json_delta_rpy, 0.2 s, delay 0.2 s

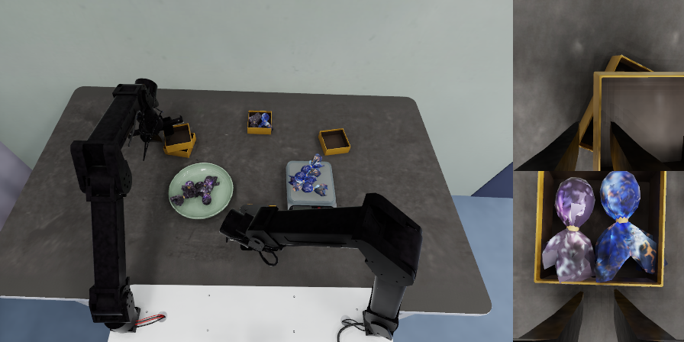R 203 -21 21, 35 -1 -94, -2 -100 1, 23. L 531 299 57, 22 -7 -97, 26 -96 13, 23. Camera -105 -11 827, 55 0 -83, 1 -100 0

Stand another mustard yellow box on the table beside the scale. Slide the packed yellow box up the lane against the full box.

{"right": {"grip": 0.25}, "left": {"position": {"x": -0.2, "y": -0.1, "z": -0.5}, "grip": 0.26}}
